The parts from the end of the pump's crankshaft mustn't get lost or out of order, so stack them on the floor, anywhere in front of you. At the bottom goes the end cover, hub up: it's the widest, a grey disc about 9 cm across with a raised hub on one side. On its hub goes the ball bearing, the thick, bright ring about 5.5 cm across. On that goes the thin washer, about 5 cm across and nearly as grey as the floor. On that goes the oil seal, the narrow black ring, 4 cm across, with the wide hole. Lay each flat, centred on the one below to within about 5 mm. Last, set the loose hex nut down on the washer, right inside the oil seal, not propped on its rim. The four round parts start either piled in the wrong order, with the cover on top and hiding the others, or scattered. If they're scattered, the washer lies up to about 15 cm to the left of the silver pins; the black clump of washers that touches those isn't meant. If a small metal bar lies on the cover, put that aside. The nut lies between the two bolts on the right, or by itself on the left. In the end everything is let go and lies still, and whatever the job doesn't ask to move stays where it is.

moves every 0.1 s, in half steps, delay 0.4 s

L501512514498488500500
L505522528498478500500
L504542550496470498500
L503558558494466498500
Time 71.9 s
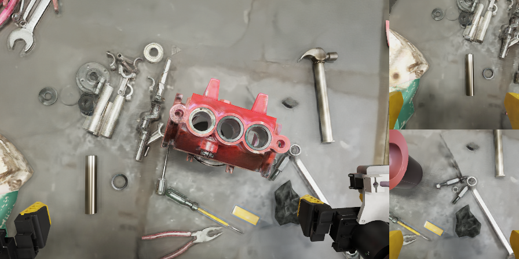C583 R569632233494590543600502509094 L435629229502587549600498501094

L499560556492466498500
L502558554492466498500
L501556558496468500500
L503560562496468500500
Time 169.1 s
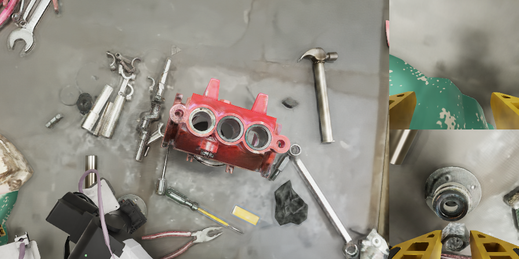C583 R474686214501600495577503564023 L409676197502600498533498406069

R498508500
R494516498
R496516498
R498518496
R498518496
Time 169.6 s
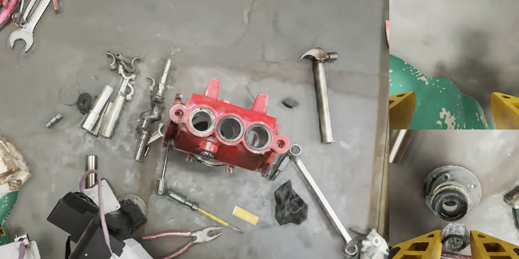C583 R474687214501600495577503564023 L409676197502600498533498406069

R498518496
R498518494
R498518496
R500518496
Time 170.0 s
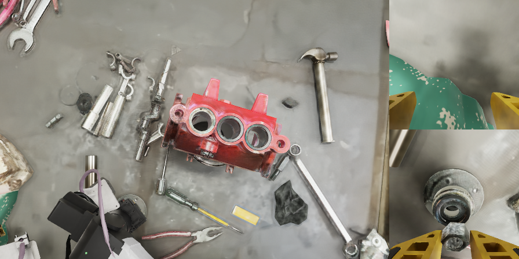C583 R473689214500600495577503564023 L409676197502600498533497406069

R500516498
R502510496
R500506498
R500504498
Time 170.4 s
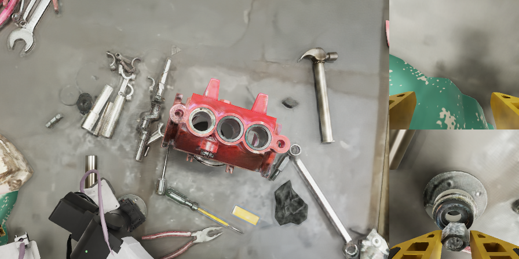C583 R473691214500600495577503564023 L409676197502600498533497406069

hold
hold
hold
hold
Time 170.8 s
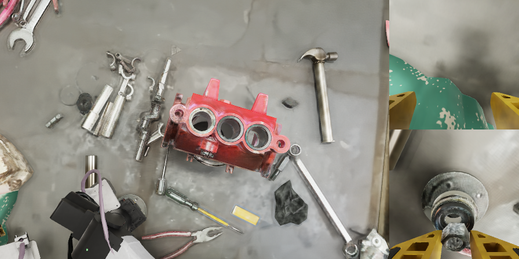C583 R473693214501600495577503564023 L409676197502600498533497406069

hold
hold
R500506498
R500512498
R502512498
R502506500
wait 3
R500504500
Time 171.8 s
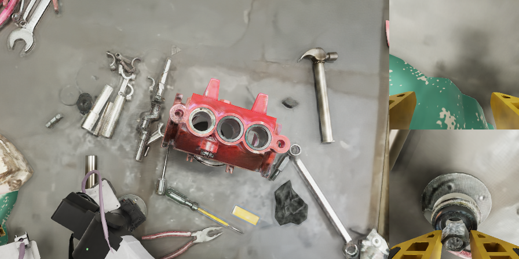C583 R473695213501600495577503564023 L409676197502600498533497406069

R500508500502500502490
R502508500
R504502498
R500494500
R500492502
R500492502
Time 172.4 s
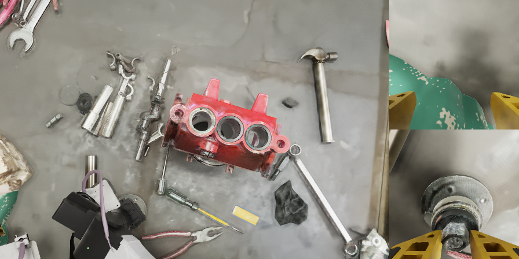C583 R473696213500600495577503564023 L409676197502600498533497406069

R498492502
R500494502
R500492502
R500494502
R500492502
R500494502
R500494502
R500494502
R500494500500500502534
R500494500500500502534
R500494500500500502520
R498496500
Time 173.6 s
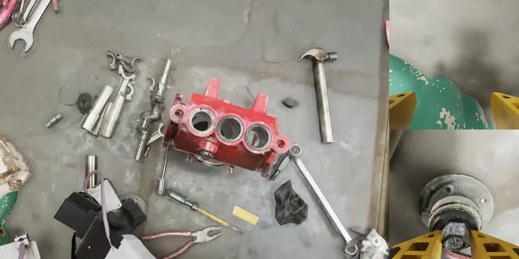C583 R473697213501600495577503564023 L409676197502600498533497406069

hold
hold
R490478506502500502500
R481454511504500506500
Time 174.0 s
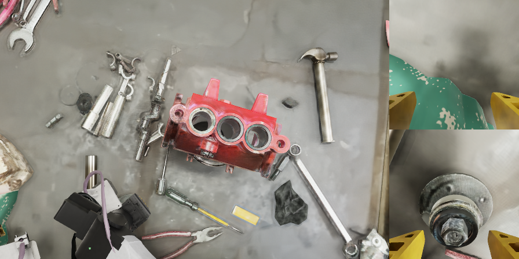C583 R473696213500600495577503564055 L409676197502600498533497406069

R484426509504500506500
R490410506502500504500
R510396494
R523390487502500504500
R516418491504500506500
R498452500504500508500
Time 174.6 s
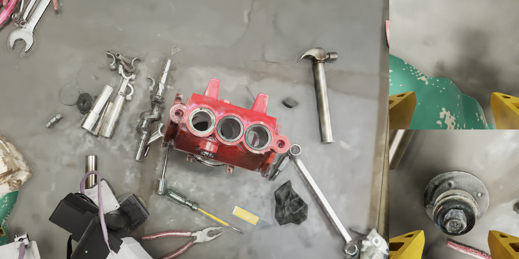C583 R473690213501600495577502564055 L409676197502600498533497406069

R492482504
R492494504
R490496504
R490496504
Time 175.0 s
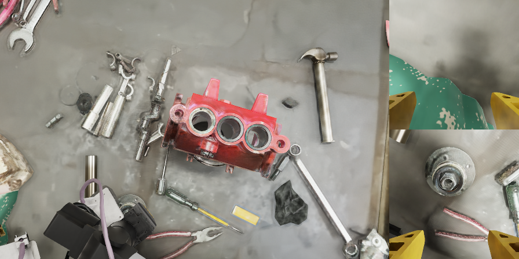C583 R478676211502600495577502564055 L409676197502600498533497406069

R492500504
R496504502
R498508500
R500512500
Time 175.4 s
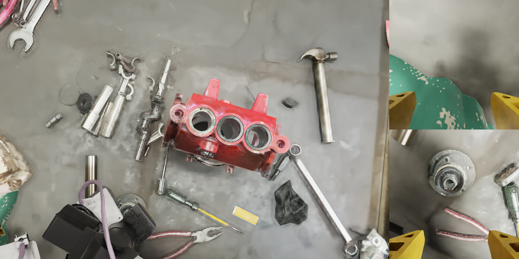C583 R477675211500600496577503564055 L409676197502600498533497406069

R500510500
R500506500
hold
hold
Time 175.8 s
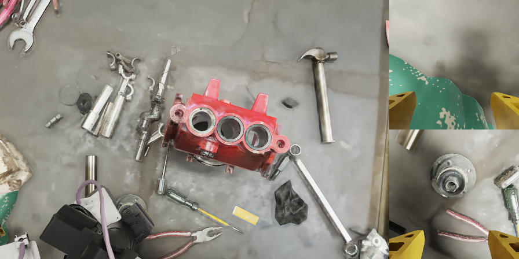C583 R476674212499600496577503564055 L409676197502600498533497406069

hold
hold
hold
hold
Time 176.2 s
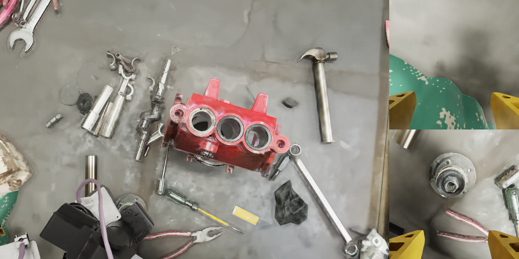C583 R476675211500600496577503564055 L409676197502600498533497406069

hold
hold
hold
hold
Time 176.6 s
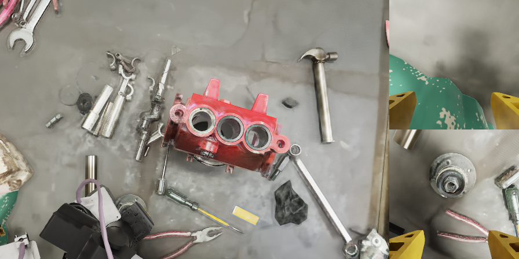C583 R476675212500600496577503564055 L409676197502600498533497406069

hold
hold
hold
hold
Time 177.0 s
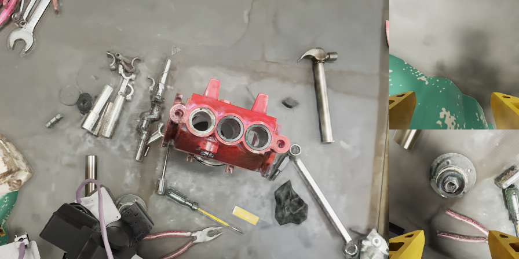C583 R476675212500600496577503564055 L409676197502600498533497406069

done
